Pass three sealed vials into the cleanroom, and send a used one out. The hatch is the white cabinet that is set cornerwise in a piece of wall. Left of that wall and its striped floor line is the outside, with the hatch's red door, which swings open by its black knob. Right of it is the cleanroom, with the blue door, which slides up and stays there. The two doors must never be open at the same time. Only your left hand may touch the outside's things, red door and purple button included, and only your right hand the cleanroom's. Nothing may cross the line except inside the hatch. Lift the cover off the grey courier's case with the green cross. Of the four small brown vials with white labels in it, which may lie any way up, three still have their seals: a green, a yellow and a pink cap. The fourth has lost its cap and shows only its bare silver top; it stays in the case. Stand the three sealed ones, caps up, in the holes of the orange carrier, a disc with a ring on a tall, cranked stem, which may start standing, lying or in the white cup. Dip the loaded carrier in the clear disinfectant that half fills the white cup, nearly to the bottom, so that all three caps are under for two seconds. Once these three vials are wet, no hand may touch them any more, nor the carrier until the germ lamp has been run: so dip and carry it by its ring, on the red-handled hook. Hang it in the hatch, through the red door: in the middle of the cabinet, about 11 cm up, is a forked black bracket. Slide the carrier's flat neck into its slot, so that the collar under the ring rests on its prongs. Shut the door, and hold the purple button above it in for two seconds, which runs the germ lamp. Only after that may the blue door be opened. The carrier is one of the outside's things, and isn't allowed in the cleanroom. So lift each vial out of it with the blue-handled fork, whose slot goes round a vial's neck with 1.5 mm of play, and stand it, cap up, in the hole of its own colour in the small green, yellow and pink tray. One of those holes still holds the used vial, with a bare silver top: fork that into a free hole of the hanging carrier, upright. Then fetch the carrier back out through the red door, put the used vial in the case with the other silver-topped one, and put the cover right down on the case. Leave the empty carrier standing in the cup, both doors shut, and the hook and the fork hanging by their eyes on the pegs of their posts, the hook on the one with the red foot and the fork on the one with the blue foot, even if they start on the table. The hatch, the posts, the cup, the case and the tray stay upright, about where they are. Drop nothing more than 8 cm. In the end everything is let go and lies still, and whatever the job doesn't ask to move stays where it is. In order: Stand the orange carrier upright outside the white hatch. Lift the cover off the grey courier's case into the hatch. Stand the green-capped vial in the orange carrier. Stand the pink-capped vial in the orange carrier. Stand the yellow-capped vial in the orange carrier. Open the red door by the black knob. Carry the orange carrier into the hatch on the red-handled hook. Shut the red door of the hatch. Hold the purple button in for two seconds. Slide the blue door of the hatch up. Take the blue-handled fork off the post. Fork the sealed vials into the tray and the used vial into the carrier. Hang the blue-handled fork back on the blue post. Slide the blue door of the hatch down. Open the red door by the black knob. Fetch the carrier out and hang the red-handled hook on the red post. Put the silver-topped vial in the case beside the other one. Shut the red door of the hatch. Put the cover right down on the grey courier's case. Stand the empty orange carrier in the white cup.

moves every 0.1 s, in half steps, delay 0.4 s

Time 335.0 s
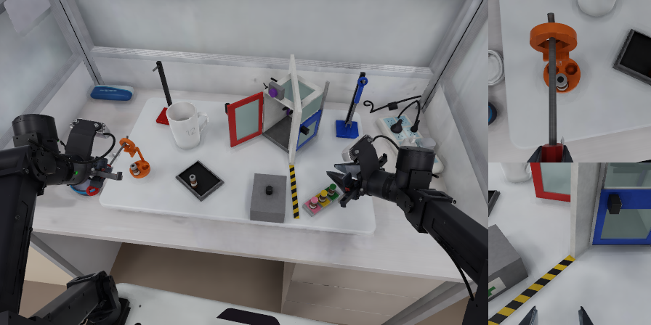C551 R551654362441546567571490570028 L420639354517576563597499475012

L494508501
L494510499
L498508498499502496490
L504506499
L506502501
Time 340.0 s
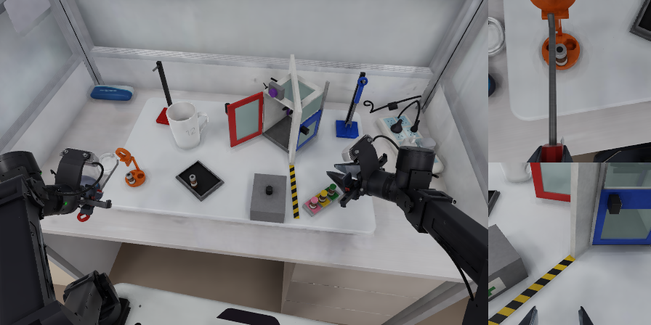C551 R551654362441546567571490570028 L414649345517576563597497477012

L516416501488468466490
L515440514488466466490
L515456524488466466490
L514474532488466466490
L511482539488464468490
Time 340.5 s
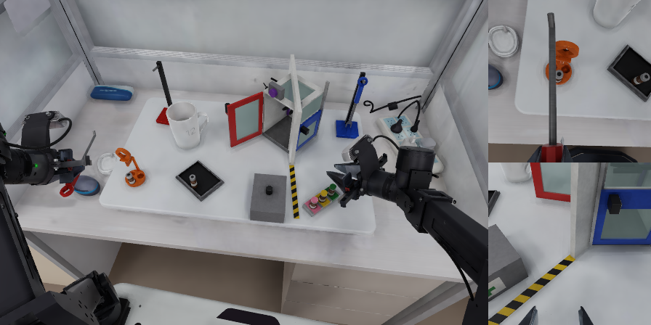C551 R551654362441546567571490570028 L415620346517576562597476502012

L508492545490464469490
L507494552493464471490
L506500556493464471490
L507500558493464471490
L507502558493462471490
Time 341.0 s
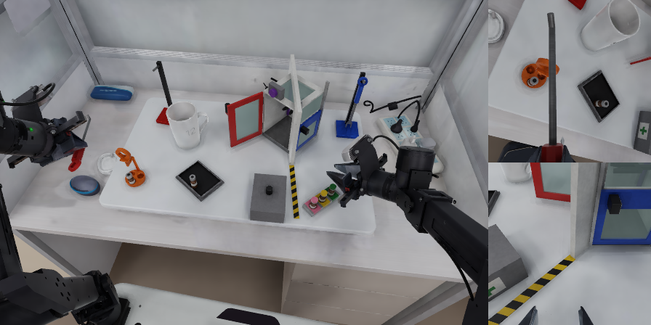C551 R551654362441546567571490570028 L419613354522577560584454528012

L507500558493464473490
L507500558493464473490
L507502558493464471490
L507500558493464471490
L507500560493464471490
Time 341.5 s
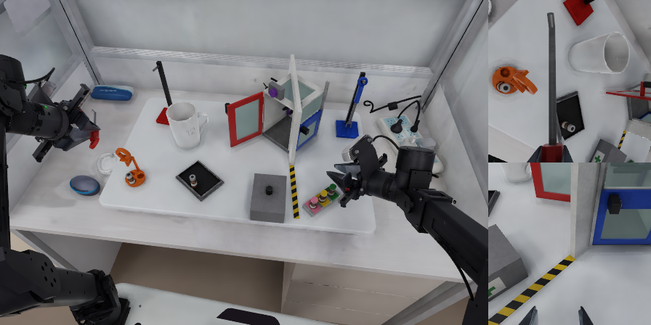C551 R551654362441546567571490570028 L422614366525577559563441550012

L509500559493464473490
L509500559493464473490
L507500558495464472490
L507502558495464470490
L507504558495464470490
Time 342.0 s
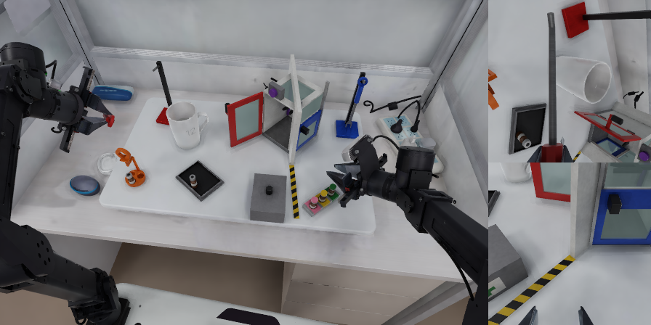C551 R551654362441546567571490570028 L424616380527576559533435568012

L506504556495464470490
L506504556495464470490
L506504556495466470490
L506508554495466470490
L505508552493464471490
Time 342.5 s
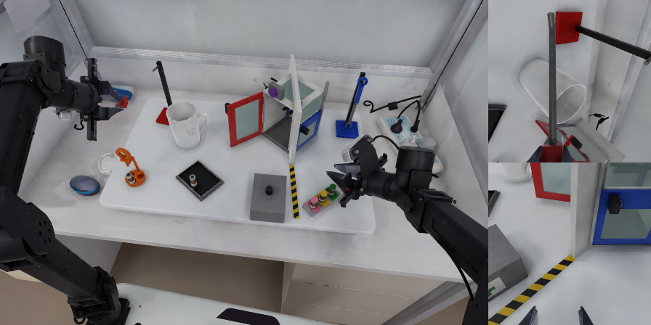C551 R551654362441546567571490570028 L426618393528575560499437578012

L507510552495464470490
L505512552495466470490
L505514550495466470490
L505518548493464471490
L507518548493464471490
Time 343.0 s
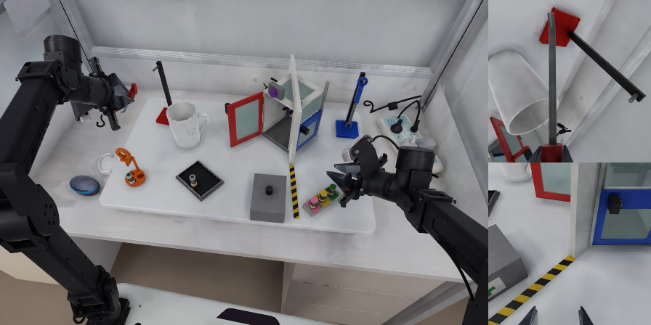C551 R551654362441546567571490570028 L428623406529573562462449577012

L505520548493464471490
L504522546492466469490
L504522546494466469490
L504522546495464470490
L504522546495464470490
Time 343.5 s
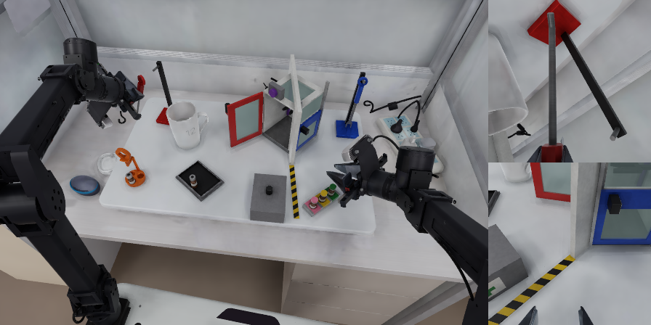C551 R551654362441546567571490570028 L429628415529571564436465568012

L501510530496476480490
L501506528497480482490
L501506530499478482490
L503506530499478482490
L502500520500484488490
